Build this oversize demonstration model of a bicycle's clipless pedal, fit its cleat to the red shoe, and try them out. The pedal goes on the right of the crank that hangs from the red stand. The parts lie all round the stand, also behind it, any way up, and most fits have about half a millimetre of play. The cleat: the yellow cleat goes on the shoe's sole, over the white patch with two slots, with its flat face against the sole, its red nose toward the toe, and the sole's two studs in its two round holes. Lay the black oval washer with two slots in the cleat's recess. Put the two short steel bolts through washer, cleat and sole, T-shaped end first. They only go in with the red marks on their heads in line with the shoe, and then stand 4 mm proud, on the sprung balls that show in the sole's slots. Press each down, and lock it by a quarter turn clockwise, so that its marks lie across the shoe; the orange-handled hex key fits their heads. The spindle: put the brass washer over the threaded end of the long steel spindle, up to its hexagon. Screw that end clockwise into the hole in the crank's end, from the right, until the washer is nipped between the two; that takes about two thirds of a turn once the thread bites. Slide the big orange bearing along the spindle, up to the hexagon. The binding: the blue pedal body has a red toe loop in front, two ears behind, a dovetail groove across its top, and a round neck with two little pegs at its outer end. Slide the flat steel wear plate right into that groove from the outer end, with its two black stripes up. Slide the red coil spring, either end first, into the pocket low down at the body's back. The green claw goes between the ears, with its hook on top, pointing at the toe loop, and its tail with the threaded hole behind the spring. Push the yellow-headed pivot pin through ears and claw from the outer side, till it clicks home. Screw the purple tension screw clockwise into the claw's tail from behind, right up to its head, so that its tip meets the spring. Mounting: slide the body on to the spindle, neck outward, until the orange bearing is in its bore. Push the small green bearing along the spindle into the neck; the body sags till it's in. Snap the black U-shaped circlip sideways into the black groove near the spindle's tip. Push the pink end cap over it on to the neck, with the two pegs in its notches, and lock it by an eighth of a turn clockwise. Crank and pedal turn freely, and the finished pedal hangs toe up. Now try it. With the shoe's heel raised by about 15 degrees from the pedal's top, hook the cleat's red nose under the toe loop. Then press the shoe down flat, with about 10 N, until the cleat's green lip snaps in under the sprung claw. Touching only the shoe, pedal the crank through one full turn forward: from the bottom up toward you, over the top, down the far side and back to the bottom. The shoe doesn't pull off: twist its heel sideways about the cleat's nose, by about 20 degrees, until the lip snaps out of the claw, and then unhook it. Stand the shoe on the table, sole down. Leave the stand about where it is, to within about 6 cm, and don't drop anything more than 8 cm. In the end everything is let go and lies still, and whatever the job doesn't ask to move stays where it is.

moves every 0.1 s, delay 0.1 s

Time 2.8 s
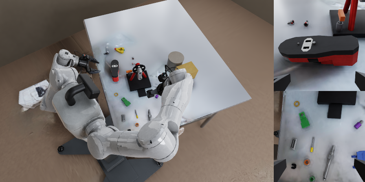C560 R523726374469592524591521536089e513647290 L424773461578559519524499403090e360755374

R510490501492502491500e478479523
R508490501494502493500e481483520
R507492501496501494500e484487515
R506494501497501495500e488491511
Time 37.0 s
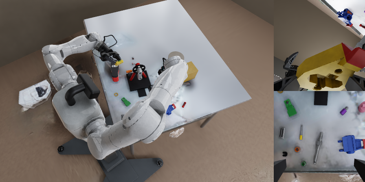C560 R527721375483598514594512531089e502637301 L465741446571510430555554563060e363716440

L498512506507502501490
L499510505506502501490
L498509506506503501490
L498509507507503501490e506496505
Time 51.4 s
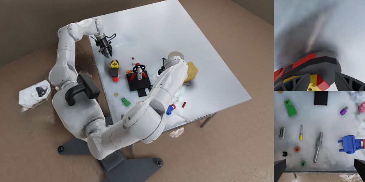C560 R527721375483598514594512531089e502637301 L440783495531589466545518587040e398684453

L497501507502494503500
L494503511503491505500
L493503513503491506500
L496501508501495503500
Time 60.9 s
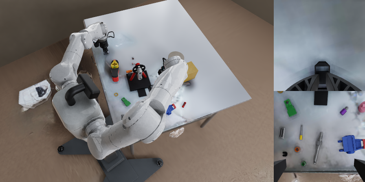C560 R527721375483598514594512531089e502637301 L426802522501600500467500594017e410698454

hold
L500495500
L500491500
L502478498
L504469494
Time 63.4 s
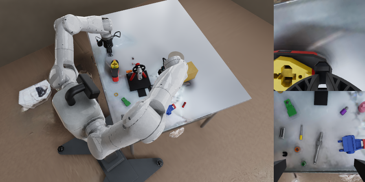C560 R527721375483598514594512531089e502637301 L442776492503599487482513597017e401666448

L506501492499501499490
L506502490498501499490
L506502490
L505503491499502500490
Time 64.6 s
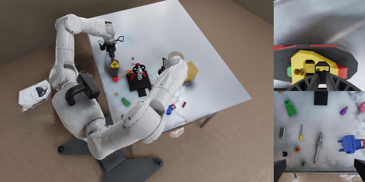C560 R527721375483598514594512531089e502637301 L448778483503598483487517598017e403665447

L502501497
L502502498
L502501497
L502501496
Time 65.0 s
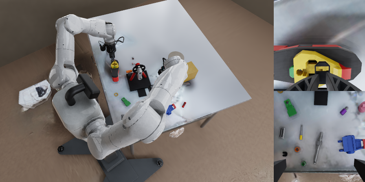C560 R527721375483598514594512531089e502637301 L448779482503598482488518598017e404665447

L502501497
L503501497
L503501497499501500490
L502501496
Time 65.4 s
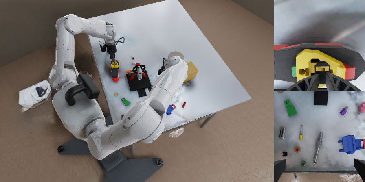C560 R527721375483598514594512531089e502637301 L449779480503598482488518598017e404665447

L502502497
L502502497
L501501497
hold
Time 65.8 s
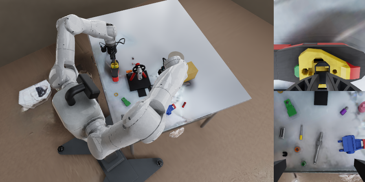C560 R527721375483598514594512531089e502637301 L450780479503598481489519598017e404665447

hold
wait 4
L501501500
L501502499
L501504498499501500490
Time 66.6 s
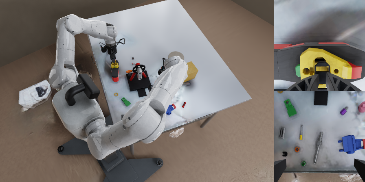C560 R527721375483598514594512531089e502637301 L450780479503598481489519598017e404665447

L500504498
L500504499
L501503499
L501504499
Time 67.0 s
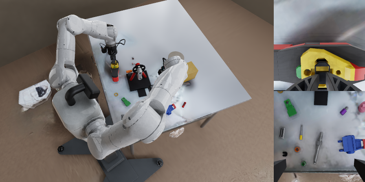C560 R527721375483598514594512531089e502637301 L450781478503598480490520597017e405666448

L501503499500501501490
L500504499
L500504500
L499504500
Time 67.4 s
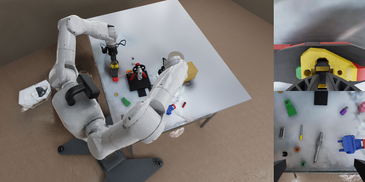C560 R527721375483598514594512531089e502637301 L451783478502598480490520598017e406667448

L500503500
L500503500
L500503500
L500503500
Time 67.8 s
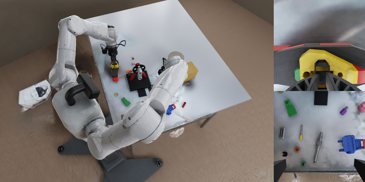C560 R527721375483598514594512531089e502637301 L451784478502598480490520598017e406667448

L500503499
L500503499
L500503499
L499504499
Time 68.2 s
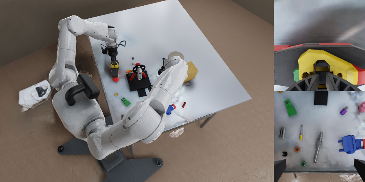C560 R527721375483598514594512531089e502637301 L451784478502598481490519598017e406667448

L500500500
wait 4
L499502500
L499502499
L498503499
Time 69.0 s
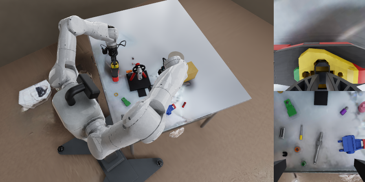C560 R527721375483598514594512531089e502637301 L451784478502598481490520598017e406667448

L498503499
L500500500
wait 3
L498501499
L497500499
L497500498
L498500499499501500490
L498500499499502500490
L499502500500500500490
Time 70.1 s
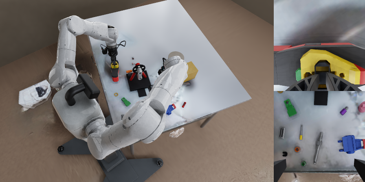C560 R527721375483598514594512531089e502637301 L451784477502598480492520598017e406667448

L499503499501497501490
L498503498500498501490
L499503498499501500490
L500504500500502499490
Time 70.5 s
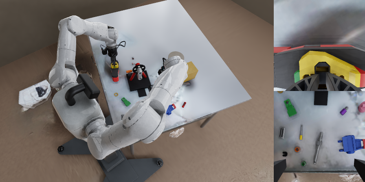C560 R527721375483598514594512531089e502637301 L450785477502598480490520598017e406668448

L500504500
L500504500
L501504499500498501490
L501504499
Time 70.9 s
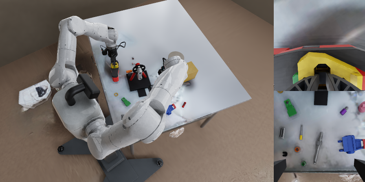C560 R527721375483598514594512531089e502637301 L450786477502598480491520598017e406668449

L501503499500501500490
L500502499
L499501499500502499490
hold
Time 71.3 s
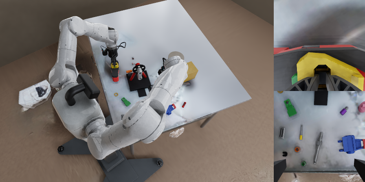C560 R527721375483598514594512531089e502637301 L450787477502598480490520598017e407669449

L499500499500499500490
hold
hold
hold
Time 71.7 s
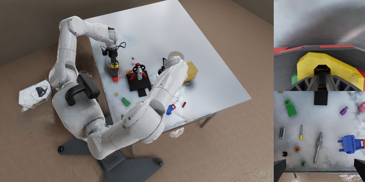C560 R527721375483598514594512531089e502637301 L450787477502598481491519598017e407669449

hold
L500500500
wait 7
L500500500500500500514
L500500500500500500505
hold
hold
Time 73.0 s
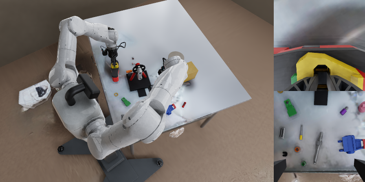C560 R527721375483598514594512531089e502637301 L450787477502598481491519598019e407669449

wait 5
L500500500500500500495
L500500500500500500495
hold
hold
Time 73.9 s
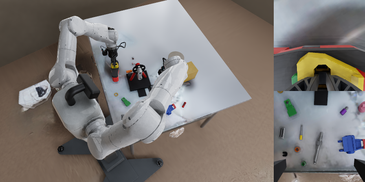C560 R527721375483598514594512531089e502637301 L450787477502598480491520598018e407669449

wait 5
L500498500
L500495500
L500495500
L500497500
hold
hold
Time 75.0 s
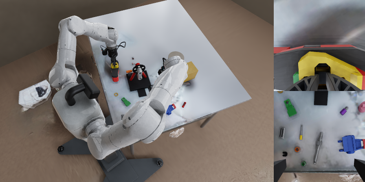C560 R527721375483598514594512531089e502637301 L450786477502598481491519598018e406668448

hold
L500500500500500500505
L500500500500500500505
hold
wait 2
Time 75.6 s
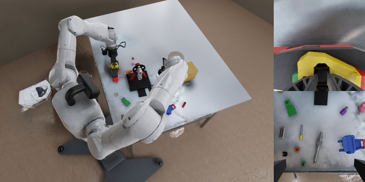C560 R527721375483598514594512531089e502637301 L450786477502598481491519598021e406668448

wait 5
L500500500500500500495
L500500500500500500495
hold
hold
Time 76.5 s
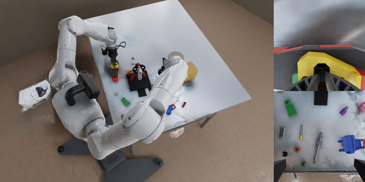C560 R527721375483598514594512531089e502637301 L450786477502598481491519598017e406668448

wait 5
L500496501
L500492502
L500486503
L500482504
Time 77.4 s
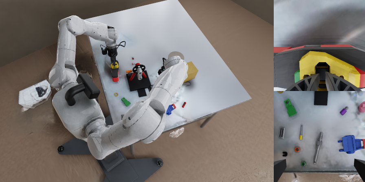C560 R527721375483598514594512531089e502637301 L450784477502598480490520598017e406667448

L501484504
L501488504
L500493503
L500497502
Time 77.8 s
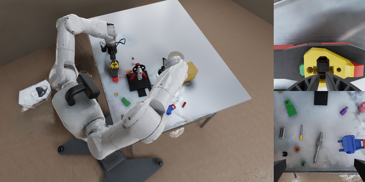C560 R527721375483598514594512531089e502637301 L450778478502598480491520598017e405664447

hold
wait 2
L500494501
L500489501
L501482501
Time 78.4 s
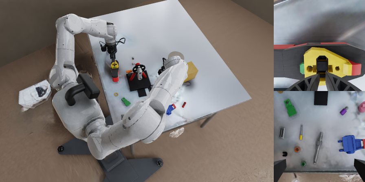C560 R527721375483598514594512531089e502637301 L450777478502598480490520598017e404664447

L501479500
L502481501
L501484501
L500491501
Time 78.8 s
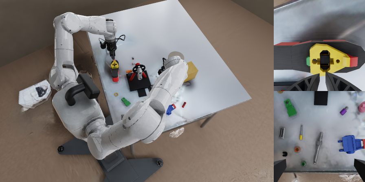C560 R527721375483598514594512531089e502637301 L450769478502598480490520598017e403660445

L501497500e504496497
Le504497498
hold
hold
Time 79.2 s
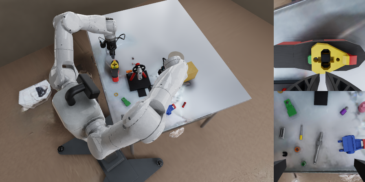C560 R527721375483598514594512531089e502637301 L450768478502598480490520598017e404658444

hold
L498502503502503501500e502499499
L494506512509509506500e509498498
L492510524517517511500e518496496
L497509532523526514500e526496494
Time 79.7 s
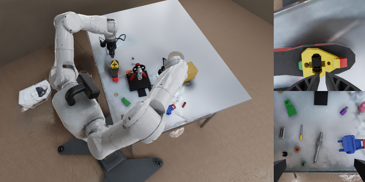C560 R527721375483598514594512531089e502637301 L448769483494599491499509600017e407657443

L507505538527534515500e532496491
L524500537528540515500e537497489
L543496531527544513500e539499487
L559496518524545510500e537501486
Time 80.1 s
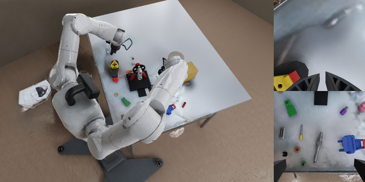C560 R527721375483598514594512531089e502637301 L454770500482590538550475583017e419656439

L566499502520543507500e534503486
L565503488514538505500e529504487
L552505481509530504500e523504489
L532505485505518502500e514503493
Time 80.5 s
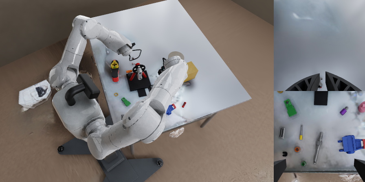C560 R527721375483598514594512531089e502637301 L480768502506575566588464532017e431656434

L512504492501507501500e506502498
L503502497
L501501498
hold
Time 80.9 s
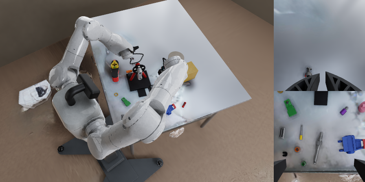C560 R527721375483598514594512531089e502637301 L485769499513573567591465521017e434657433

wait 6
L500506500500500500507
L500512500500500500507
L499511501
L499511501
L500512501
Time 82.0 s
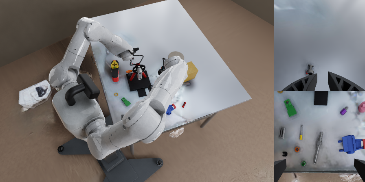C560 R527721375483598514594512531089e502637301 L485773499513573567591465521023e435659434

L499515500
L499516501
L499515501
L499512501
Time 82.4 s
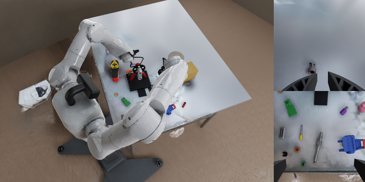C560 R527721375483598514594512531089e502637301 L486778499513573567591465521023e437663435

L499511500
L499510501
L499510501
L499509501
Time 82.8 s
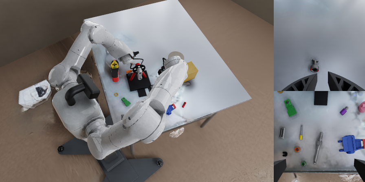C560 R527721375483598514594512531089e502637301 L485783499513573567591465521023e438667436

L499508501
L499507501
L500507501
L500506501
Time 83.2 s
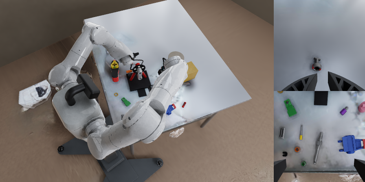C560 R527721375483598514594512531089e502637301 L485786499513573567591465521023e439669437

L499505501
L499504501
L500504501
L500504501
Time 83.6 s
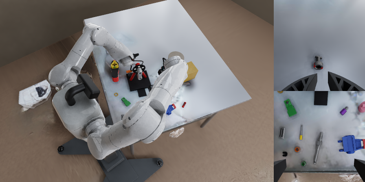C560 R527721375483598514594512531089e502637301 L485788498513573567591465521023e440671437

L500504501
L499504501
L499503501
L500503501
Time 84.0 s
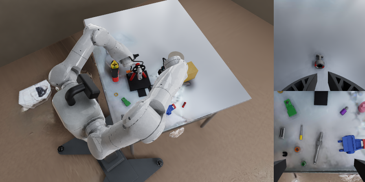C560 R527721375483598514594512531089e502637301 L485790498513573567591465521023e440672438

L500503502
L500504502
L500504501
L499503501
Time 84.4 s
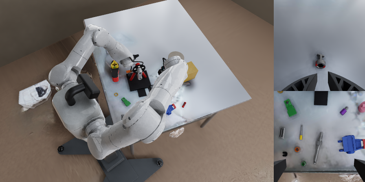C560 R527721375483598514594512531089e502637301 L485791499513573567591465521023e440673438

L499503501
hold
hold
hold
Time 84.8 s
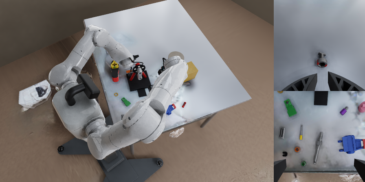C560 R527721375483598514594512531089e502637301 L485792498513573567591465521023e441674438

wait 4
L501503503
L501506505501500500500
L501505503
L501505502
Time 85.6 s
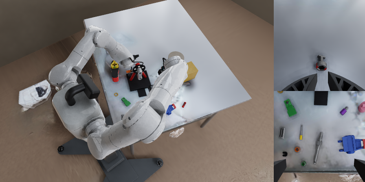C560 R527721375483598514594512531089e502637301 L485793500513573567591464521023e441676438

L502505504501501500500
L501506504
L500506503
L501505503
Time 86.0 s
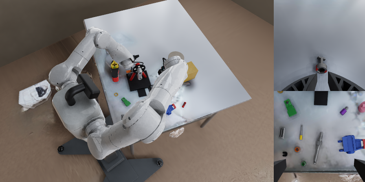C560 R527721375483598514594512531089e502637301 L486795502513572568591464520023e442678439

L501505503
L501505503501501501500
L500503501
L499503501
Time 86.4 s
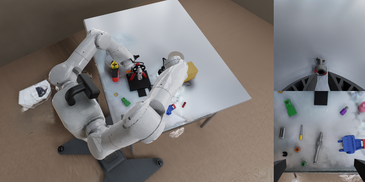C560 R527721375483598514594512531089e502637301 L486797503513572568591464520023e442680439

L500502503
L500503503
L500503502
L500504502
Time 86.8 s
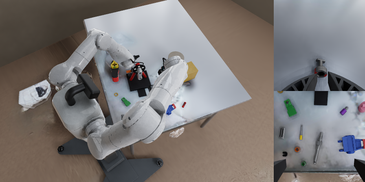C560 R527721375483598514594512531089e502637301 L487797504513571569591464520023e443681439

L500503503
L499503502
L499503502
L500503502
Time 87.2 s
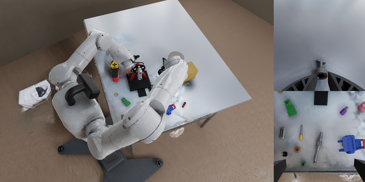C560 R527721375483598514594512531089e502637301 L487798505513571569591464519023e443682439

L500503502
L500503502
L499503502
L499502501
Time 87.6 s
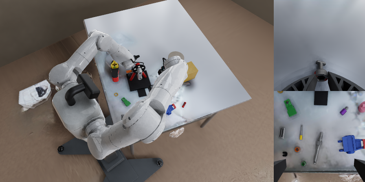C560 R527721375483598514594512531089e502637301 L487799505513571569591464520023e443683439

hold
L500500500500501500476
L500500500500501500476
L499500500500500500484
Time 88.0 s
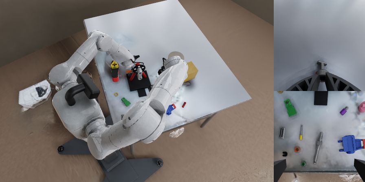C560 R527721375483598514594512531089e502637301 L487800506514571569591464519016e443684439

L499500500500500500484
L499500500500500500484
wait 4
L499496500
L499491500
L495484496497502499490
L491479493495503498490
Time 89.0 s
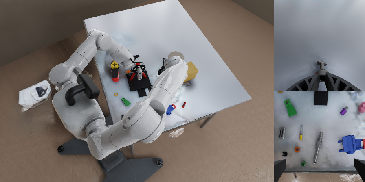C560 R527721375483598514594512531089e502637301 L486798505514572568592465519017e442681439

L489481494495503497490
L492486494495503497490
L490490494495502498490
L491491494495502498490
